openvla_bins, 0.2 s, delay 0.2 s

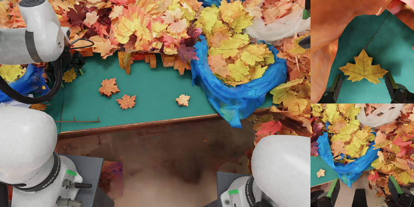R 388 -199 489, 4 5 100, 100 8 -4, 86. L -339 -99 871, -2 52 85, 72 -59 38, 78. Camera 703, 3 -52 -85

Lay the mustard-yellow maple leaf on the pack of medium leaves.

128 128 128 128 128 128 255 128 128 127 127 129 129 126
